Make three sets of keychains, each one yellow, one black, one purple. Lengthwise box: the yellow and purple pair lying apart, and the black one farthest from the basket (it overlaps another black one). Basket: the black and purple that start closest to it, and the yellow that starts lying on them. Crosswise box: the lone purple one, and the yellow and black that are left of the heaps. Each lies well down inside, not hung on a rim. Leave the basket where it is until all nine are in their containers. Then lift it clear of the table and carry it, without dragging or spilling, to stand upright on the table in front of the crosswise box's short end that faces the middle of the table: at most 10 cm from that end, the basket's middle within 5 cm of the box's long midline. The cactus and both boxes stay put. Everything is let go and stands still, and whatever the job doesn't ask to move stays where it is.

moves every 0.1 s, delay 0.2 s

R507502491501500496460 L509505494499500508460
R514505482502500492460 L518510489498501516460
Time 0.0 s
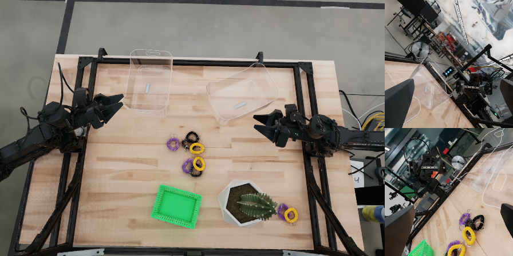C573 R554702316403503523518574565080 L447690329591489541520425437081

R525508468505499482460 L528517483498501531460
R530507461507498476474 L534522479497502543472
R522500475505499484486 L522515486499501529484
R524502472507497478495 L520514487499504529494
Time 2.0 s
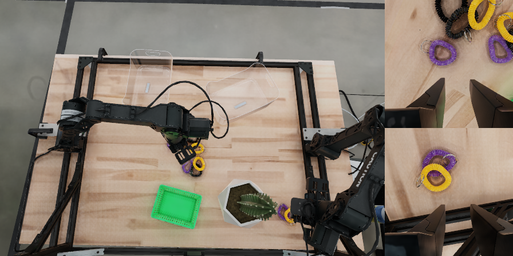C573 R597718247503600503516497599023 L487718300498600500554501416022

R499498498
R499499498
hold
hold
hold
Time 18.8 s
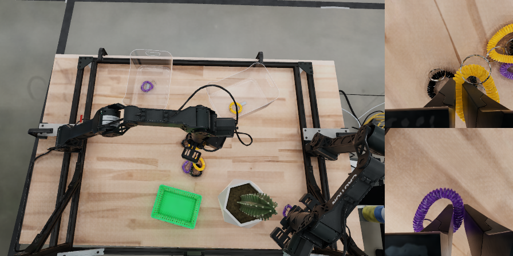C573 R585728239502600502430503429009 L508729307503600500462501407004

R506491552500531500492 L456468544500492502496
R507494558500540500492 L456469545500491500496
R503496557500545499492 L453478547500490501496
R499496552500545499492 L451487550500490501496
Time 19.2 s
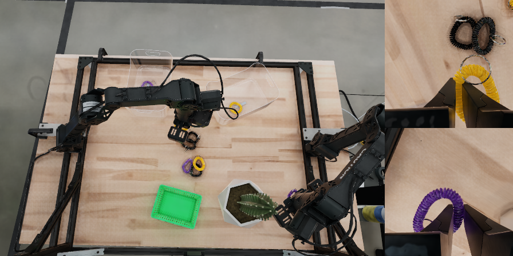C573 R587723258502600501408502460009 L492717324499600500472499404004

R493496547500545500492 L450495550500490501496
R491495543500545500492 L450499551500490501496
R488495540500546500492 L450504550500492501496
R486495539500545500492 L451508550500493500496
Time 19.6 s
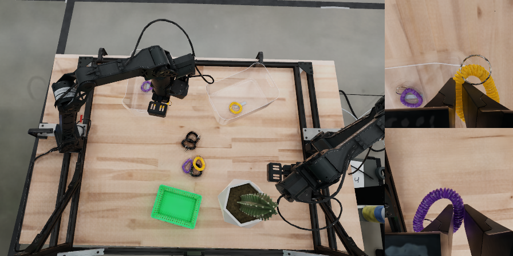C573 R585721277503600500402502522009 L472713344498600499486499401004

R483495538500545500492 L460526541500496500496
R483494536501545500492 L468542533500498500496
R483494535501545500492 L482552518
R483495535500546499492 L492552508
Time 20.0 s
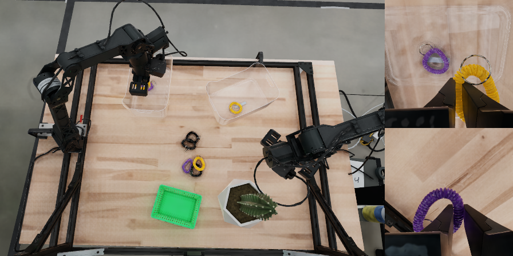C573 R579718292502600499435502576009 L455722361498600499493499400004

R483495537500546500492 L499540500
R483495537500545500492 L499529499
R482494537500545500492 L500514500500500500516
R481494538500545499492 L500505500500500500516
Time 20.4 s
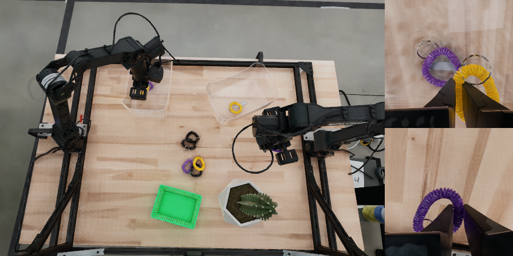C573 R572716306502600499493501600009 L453738363498600499493499400004

R479495541500545500492 L500486501500500500511
R479496543500546500492 L500473500
R477497548500545500492 L500454500
R474497553500544500492 L500443499
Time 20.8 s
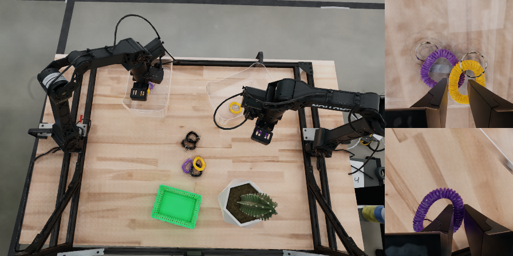C573 R564714322502600498553500585009 L453735363498600499493499400018

R475504550500535500492 L501448498500501500500
R478509545500527500492 L501461497500503500500
R487529528500514500492 L511479487500506500500
R493546515500505500492 L519490476500508500500
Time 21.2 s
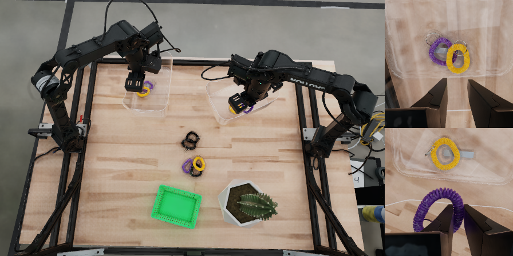C573 R554716341502600498588499548009 L454716363498600499492498400018

R498551504 L532498460500514500500
R499547501 L539499452500519500500
R501536500 L544499446500524499500
R501527500 L544499446500526499500
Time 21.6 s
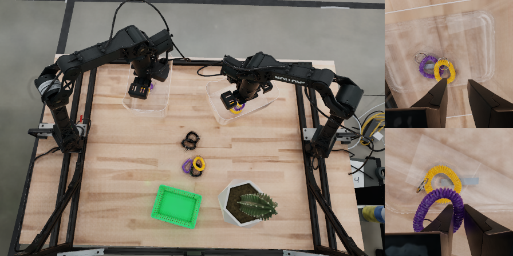C573 R552734345502600498590499544009 L466713349498600499473499404018

R500513500500500500514 L544503446500528500500
R500505500500500500512 L544505446500529500500
R500488499500500500511 L543512447500529500500
R501476500 L543518448500528500500
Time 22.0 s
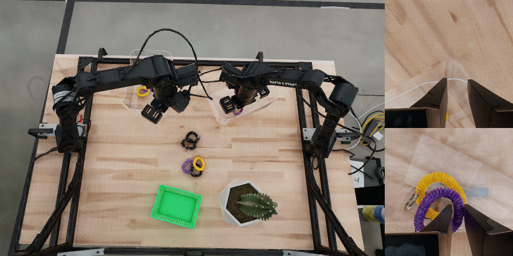C573 R552740345502600498590499544019 L483714327498600500439499421018

R500458500 L541524450500526500500
R500448500 L541525450500525499500
R500453500 L540525452501521496500
R501464499 L539524454501518493500
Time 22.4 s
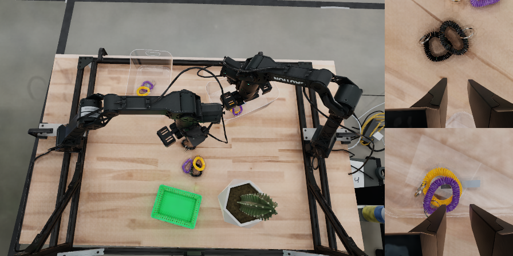C573 R552726346502600498590499544021 L500723307499600500414499449018

R500482499 L529518465500511493500
R500494500 L520512476499506494500
L509506490500502497500
L503502496
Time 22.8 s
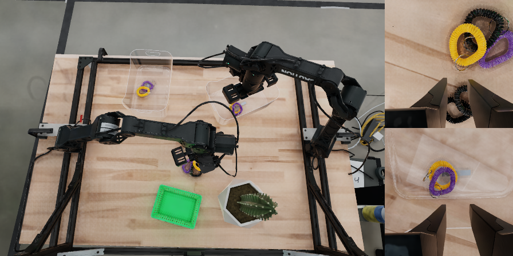C573 R552716345502600498590499544021 L512731292507600500407507465018

hold
hold
hold
hold
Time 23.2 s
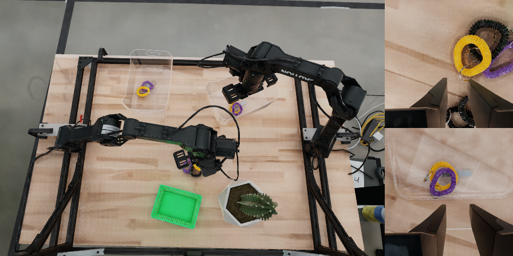C573 R552717345502600498590499544021 L512731291508600500406507465018

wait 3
L502509495499496500500
L504518491498491501500
L504527492499493502500
L503530495500497503500
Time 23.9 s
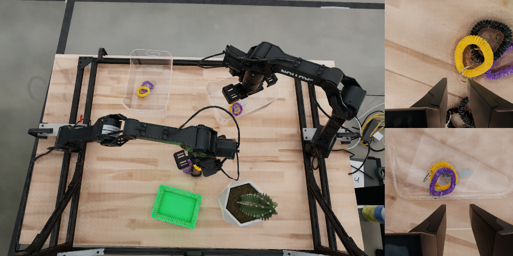C573 R552717345502600498590499544021 L513735290508600500409507460018

L502525498
L501519500
L501509500500500501482
L500503500500500501482
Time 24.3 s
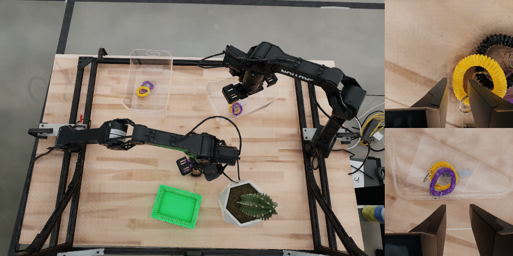C573 R552717345502600498590499544021 L514744288505600500410505458018

L500500501500500500491
L499500500500500500491
L500488500500500499491
L498477500500500498491
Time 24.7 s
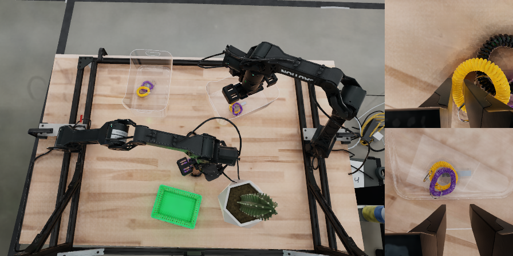C573 R552717345502600498590499544021 L514745288504600500410504457009

L499466500499500496491
L496462500499500495491
L499475501500500496491
L499492500
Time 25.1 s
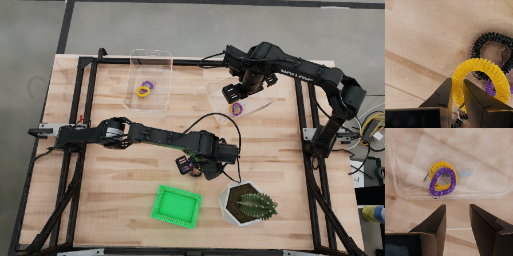C573 R552717345502600498590499544021 L513734288509600499410508457009

hold
hold
hold
hold
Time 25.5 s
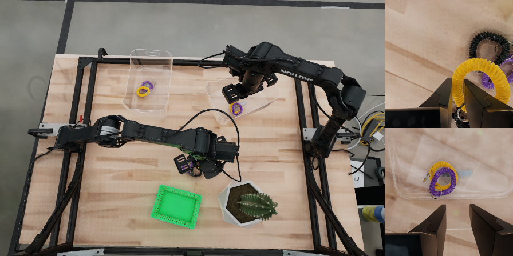C573 R552717345502600498590499544021 L513731288510599499410509457009

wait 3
L495496491500503502491
L489494484501506503491
L480490470501515504491
L473488461502522505491
L469488453502531505491
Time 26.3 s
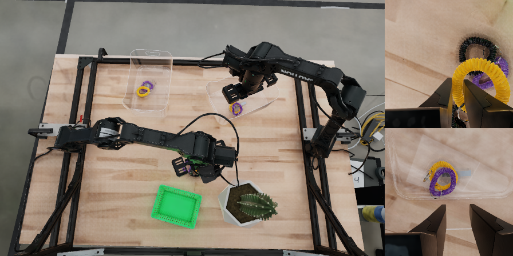C573 R552717345502600498590499544021 L509729282507600499406506466009

L467490449502535505491
L466496449502534504491
L467499450502530502491
L474514462501519502491
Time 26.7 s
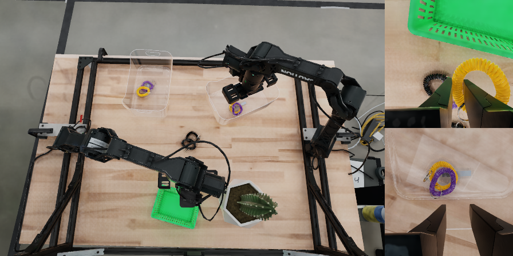C573 R552717345502600498590499544021 L496725263500600500401500511009

L482524472501510502491
L491534487
L497538495
L500533500
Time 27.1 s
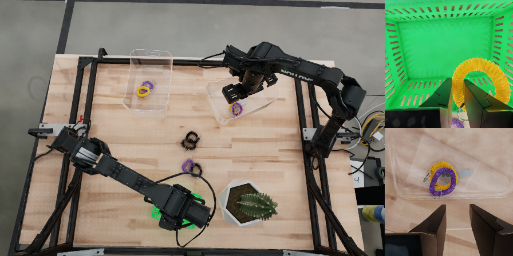C573 R552717345502600498590499544021 L488733250498600502404497529009

L500524500
L500512500500500500514
L500504500500500500511
L500500500500500500509
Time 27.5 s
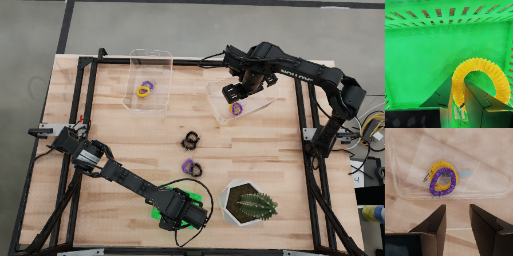C573 R552717345502600498590499544021 L488743251497600502404497529010

hold
hold
hold
L501486500
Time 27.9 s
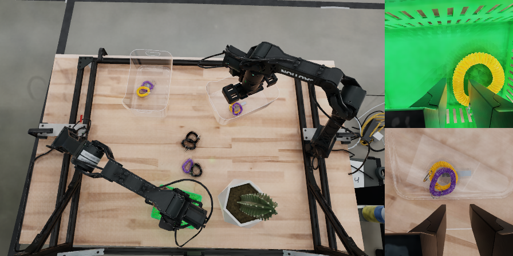C573 R552717345502600498590499544021 L488743251498600502404497529019

L500473500
L500460501499498499500
L500455501499495499500
L501468509500491499500
L502484517500489500500
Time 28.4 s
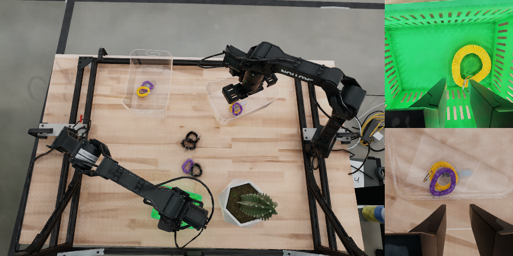C573 R552717345502600498590499544021 L489729250499600501404499526019

L503496535500478501500
L505498547500468500500
L505502556500458501500
L505504557500454500500
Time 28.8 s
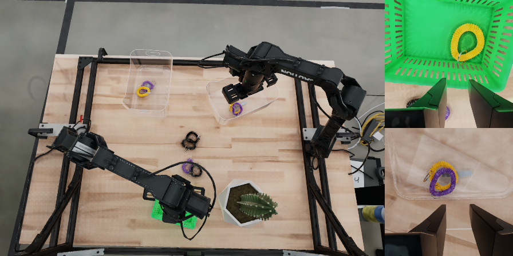C573 R552717345502600498590499544021 L489725263498600501400498497019

L505508557500452500500
L505510558500452500500
L504511557500458500500
L505511556500463500500
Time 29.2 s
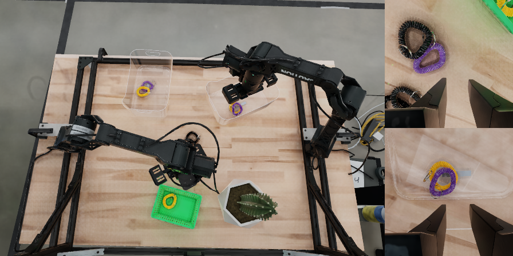C573 R552717345502600498590499544021 L491728285497600501422498437019

L504509543499476500500
L502506531500486500500
L500504514500495500500
L500502504
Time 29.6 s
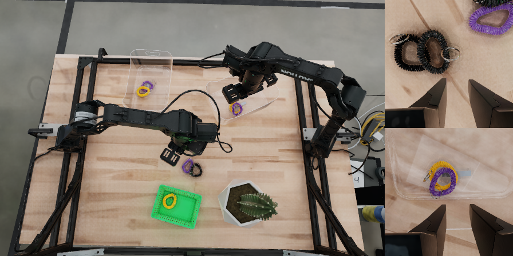C573 R552717345502600498590499544021 L493731303497600500451499413019

hold
hold
hold
hold
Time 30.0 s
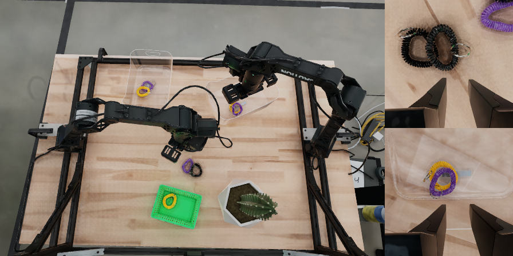C573 R552717345502600498590499544021 L493731305497600500452499412019

L507504497500492500500
L513508495500484501500
L518512492500473501500
L521514491500467500500
L515521494500477500500
L508525497500491500500
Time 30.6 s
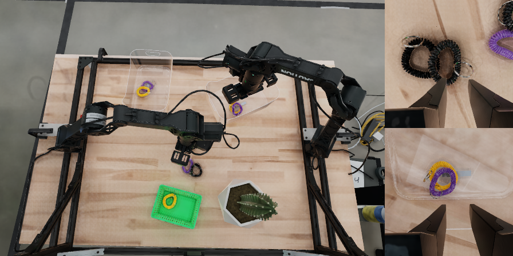C573 R552717345502600498590499544021 L500736302497600500483500401019

L502523499
L501518499
L500510500500500500480
L500503500500500500480
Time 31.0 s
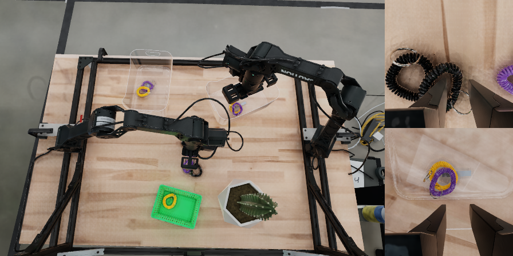C573 R552717345502600498590499544021 L501744301497600500491500400019

L500500501500500500490
L500500500500500500491
L500500500500500500491
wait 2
L500488500
L500477500
L500466500
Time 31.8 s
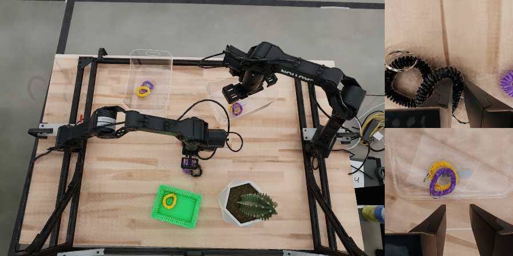C573 R552717345502600498590499544021 L502744301498600500491500400010

L500461500
L500476500
L500492500
hold
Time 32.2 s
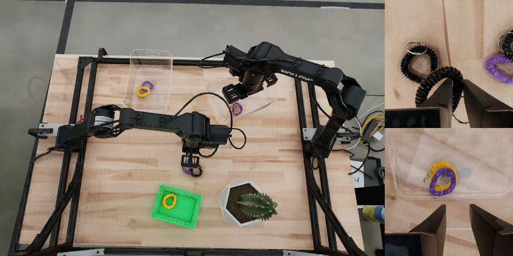C573 R552717345502600498590499544021 L502731301497600500491500400010

hold
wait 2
L493493509
L487486517
L478475531
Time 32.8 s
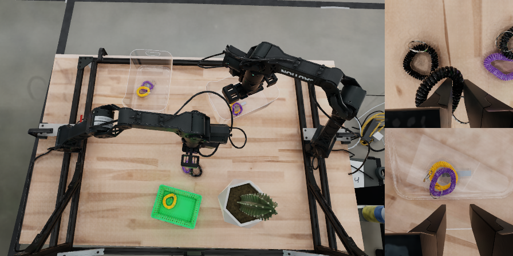C573 R552717345502600498590499544021 L501731301497600500491500400010

L471468539
L465467546500499499491
L464468548
R496495497 L461479550
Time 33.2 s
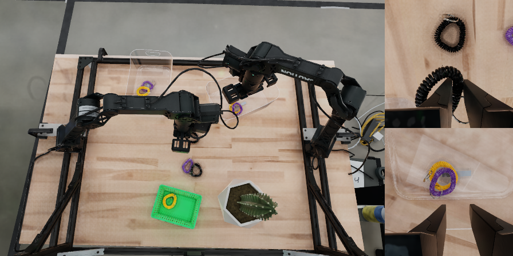C573 R552717345502600498590499544021 L490719316497600500492499400009

R492489494 L460487553
R479491484 L458496554500499501491
R468496474 L459499554
R455498465 L458501554
